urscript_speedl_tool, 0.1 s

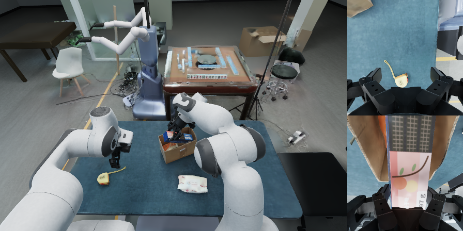R -52 861 666, -60 76 -26, 37 -3 -93, 57. L -283 747 443, -3 100 1, -4 0 -100, 85. Camera 1072, -2 71 70, 100 3 0

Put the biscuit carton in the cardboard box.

speedl(in_tool([0.069, 0.001, 0.075, 0.00, 0.00, 0.00]), a=5) # right
rq_move(204) # right
speedl(in_tool([0.000, 0.000, 0.000, 0.00, 0.00, 0.00]), a=5) # left
rq_move(0) # left
